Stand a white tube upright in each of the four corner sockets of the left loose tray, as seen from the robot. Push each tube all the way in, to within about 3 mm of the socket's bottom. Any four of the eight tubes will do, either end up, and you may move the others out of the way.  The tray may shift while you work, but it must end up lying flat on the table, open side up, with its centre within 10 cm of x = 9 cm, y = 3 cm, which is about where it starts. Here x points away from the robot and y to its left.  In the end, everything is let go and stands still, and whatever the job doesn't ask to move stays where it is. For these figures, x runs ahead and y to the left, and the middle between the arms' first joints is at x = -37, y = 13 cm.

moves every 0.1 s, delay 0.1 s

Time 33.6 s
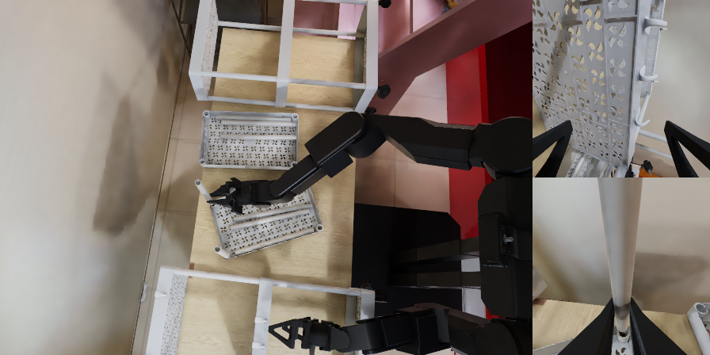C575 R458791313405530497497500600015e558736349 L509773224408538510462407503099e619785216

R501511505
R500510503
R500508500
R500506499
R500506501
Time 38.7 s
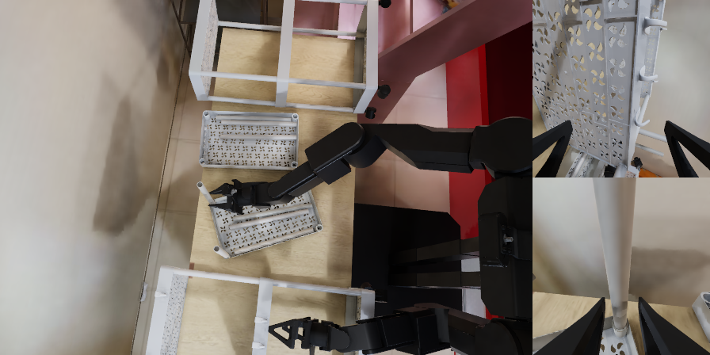C575 R458798315404528499499499600036e559739346 L509773224408538510462407503099e619785216

R521497498500498494500
R526498497500498488500
R528490492500495486500
R530485489500495483500
R529479489500495484500
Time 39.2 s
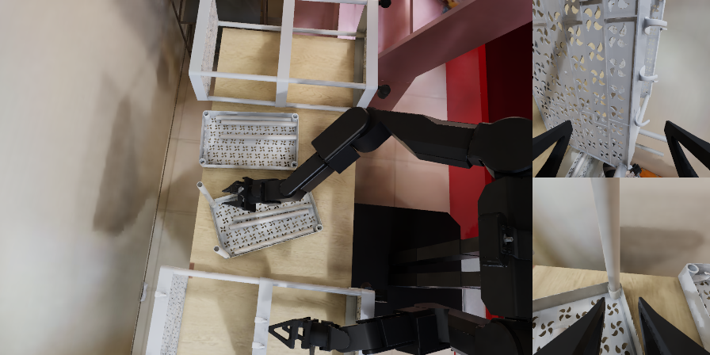C575 R472802317415552501499497600036e562736356 L509773224408538510462407503099e619785216

R527475489500494485500
R531482491501495484485
R533488493501496483485
R533491492501496483492
R532490494501496484500
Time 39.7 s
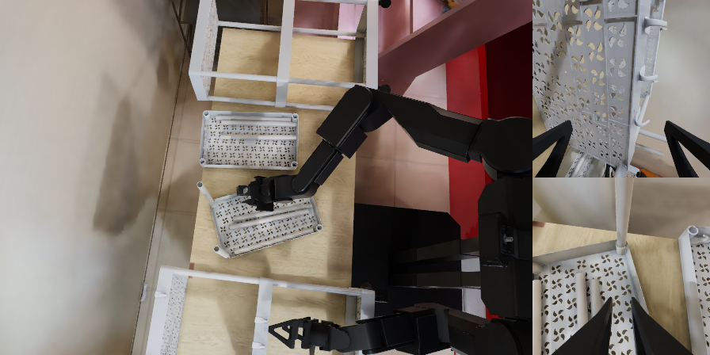C575 R487798315436577499494496600021e561726364 L509773224408538510462407503099e619785216

R532490496501496483500
R533492498502496482500
R532492498502496483500
R532492498502497483500
R533494499502497482500
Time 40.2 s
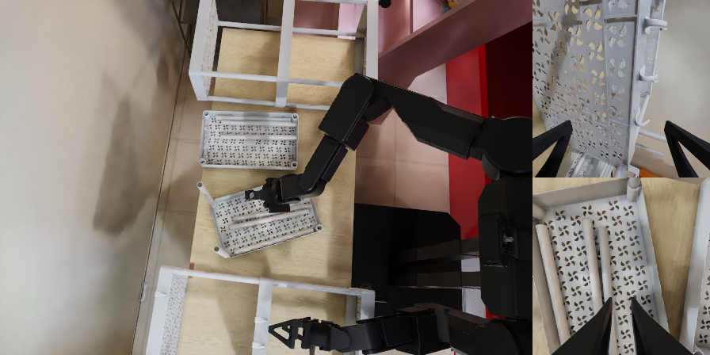C575 R505798313466594499490497599021e559718366 L509773224408538510462407503099e619785216

R532494500502497483500
R532498501502497483500
R532502501502497483500
R519501501501498490500
R515503500501498491500
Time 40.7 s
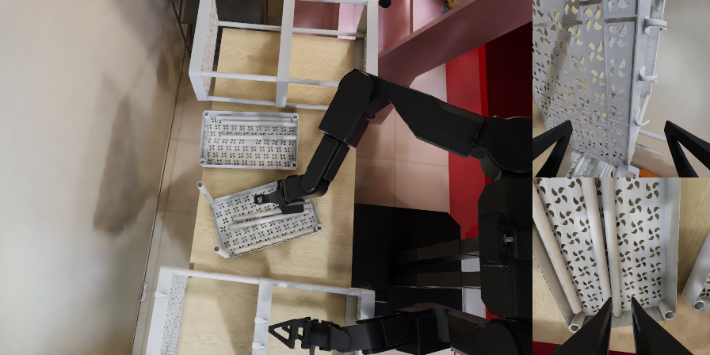C575 R519800313495600502486498599021e558714365 L509773224408538510462407503099e619785216

R516506500501498488500
R513508501502498489500
R507508502503500489500
R505508503502500489500
R501507504502500492500
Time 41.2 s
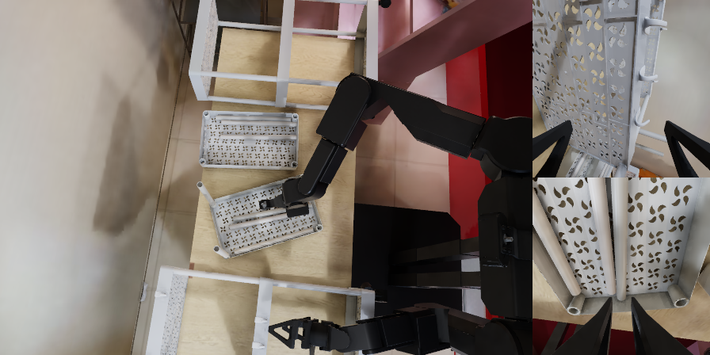C575 R527804312514599502482500598021e556715363 L509773224408538510462407503099e619785216

R501505505502501493500
R502506503502500493500
R500507502502500493500
R500506502502500494500
R498504503502501497500
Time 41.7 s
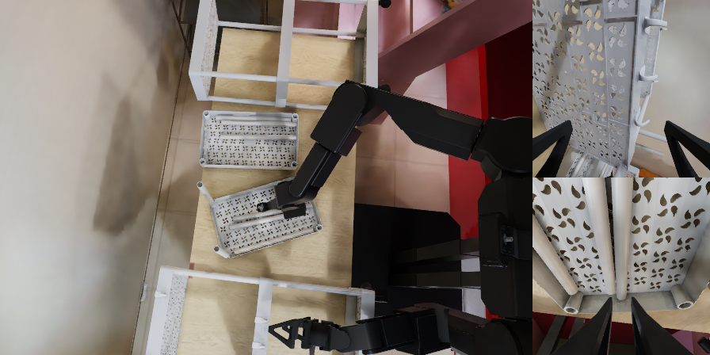C575 R527807312527596505481500598021e554716358 L509773224408538510462407503099e619785216

R500504504
R501502503
R503502502
R503502501
R503502501
R503502501
R503502501
R503502501
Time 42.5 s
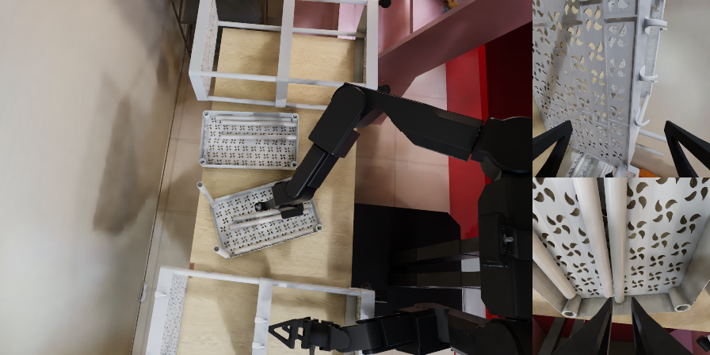C575 R526807313527596505482500598021e553716357 L509773224408538510462407503099e619785216

R502501501
hold
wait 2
R500507500
R500514499
R501514500
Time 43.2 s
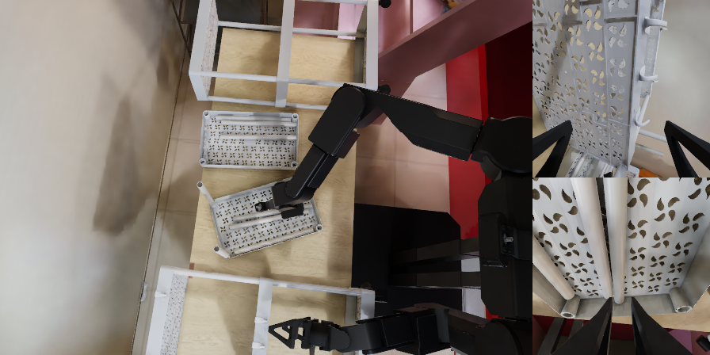C575 R526809312528596505482500598021e553717356 L509773224408538510462407503099e619785216

R502513501
R499511502
R499511501
R501508500
R501507500
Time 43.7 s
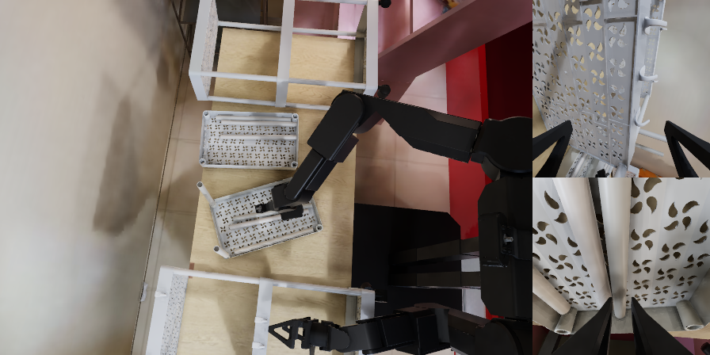C575 R527814312529596505483500598021e553720354 L509773224408538510462407503099e619785216

R500507501
R500509501
R501508501
R500506500
R500505500
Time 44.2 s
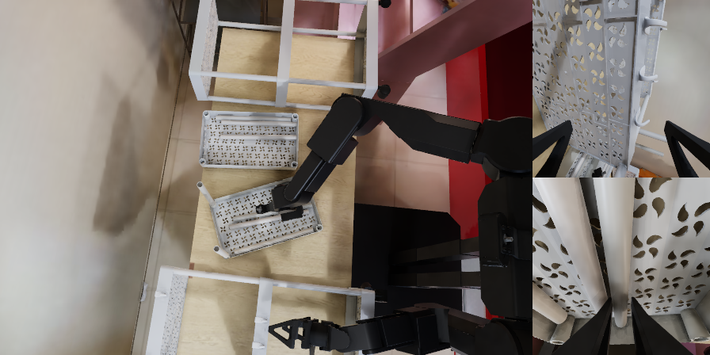C575 R527817312529595505483500599021e553722353 L509773224408538510462407503099e619785216

R500503500
R501502501
hold
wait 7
R500500501500499500479
R500500500500499500479
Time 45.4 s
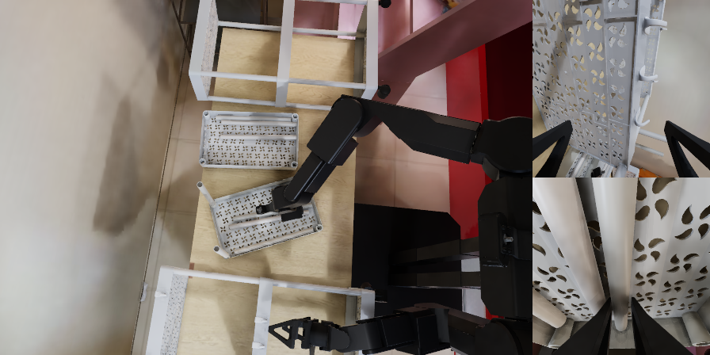C575 R527818312529596505482500598016e554723353 L509773224408538510462407503099e619785216

R500500501500500500485
R500500501500500500485
R500500501500500500485
R497490499499500502490
R494481498498499505490
R494468495494496511490
R494457496491494517490
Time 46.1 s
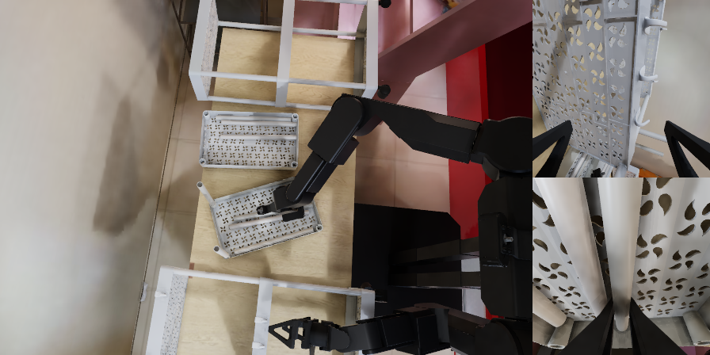C575 R528816312523597504480500598016e555721357 L509773224408538510462407503099e619785216

R495451495489494519490
R501454490489493518490
R508461485489492517490
R510464484489492518490
R511469484489492518490
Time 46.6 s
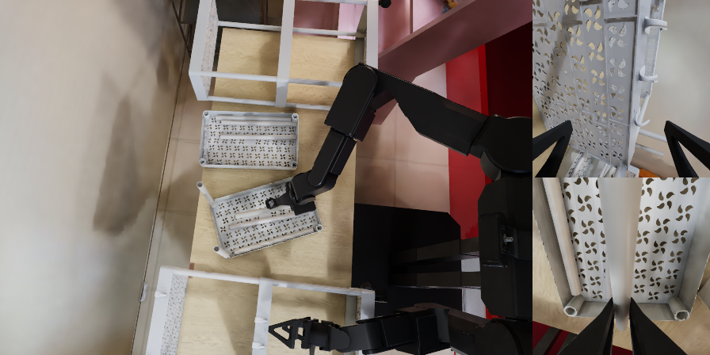C575 R527800311490599490470507595016e563715372 L509773224408538510462407503099e619785216

R515475484489493517490
R518482484489493517490
R522488484489493515490
R521489486490493515490
R518487486490494516490
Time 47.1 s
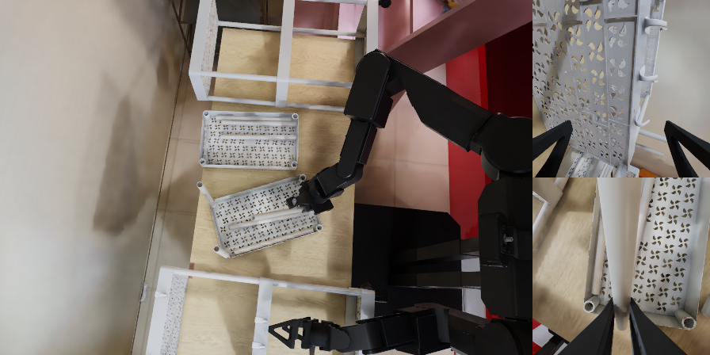C575 R531792305459587472457509590015e572717382 L509773224408538510462407503099e619785216

R519489487490494515490
R520491487490494515490
R520492489491494515490
R521494489491494515490
R520496489491494514490
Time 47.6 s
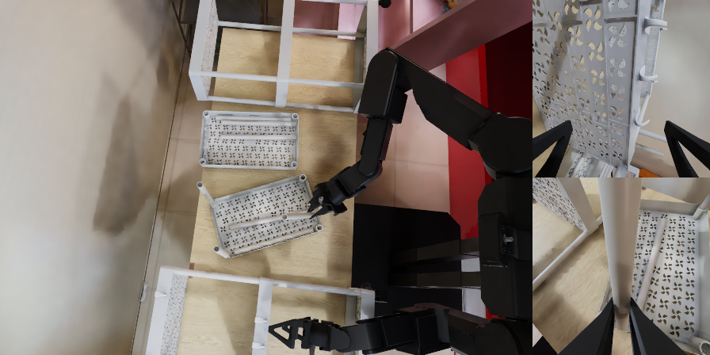C575 R535788300439566456447507585015e579723386 L509773224408538510462407503099e619785216

R519497490492494514490
R516497492492495515490
R513499495492495515490
R509502499494496512490
R502507505496498510490
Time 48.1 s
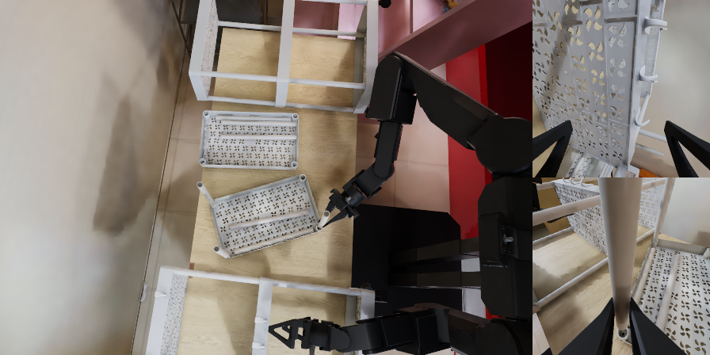C575 R543784293429537440436503577015e586730387 L509773224408538510462407503099e619785216

R498509506498500506490
R498513506
R498508502501501501490
R498506500
R499507498
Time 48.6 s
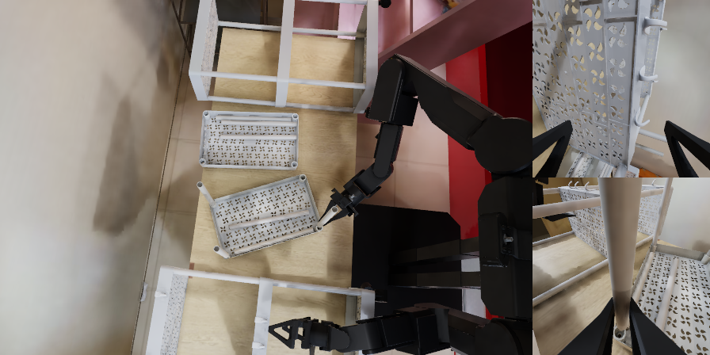C575 R543788295427529438435500576015e588733387 L509773224408538510462407503099e619785216

R499508496
R499505497
R499504498
R498504499
R499503498
